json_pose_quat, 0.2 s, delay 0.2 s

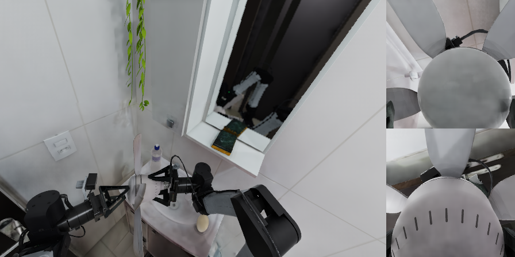R 334 -45 247, 25 97 0, -28 7 -96, 87. L 336 50 245, 29 -95 -9, -25 -17 95, 98. Camera 48 23 763, 67 -42 -61, -39 -90 19
{"right": {"position": [0.334, -0.045, 0.247], "rotation": [0.705, -0.683, 0.189, 0.013], "gripper": 0.087}, "left": {"position": [0.336, 0.050, 0.245], "rotation": [0.645, 0.739, 0.002, 0.194], "gripper": 0.098}}

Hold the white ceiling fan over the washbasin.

{"right": {"position": [0.341, -0.043, 0.241], "rotation": [0.700, -0.691, 0.171, 0.049], "gripper": 0.074}, "left": {"position": [0.341, 0.054, 0.253], "rotation": [0.679, 0.714, -0.063, 0.156]}}
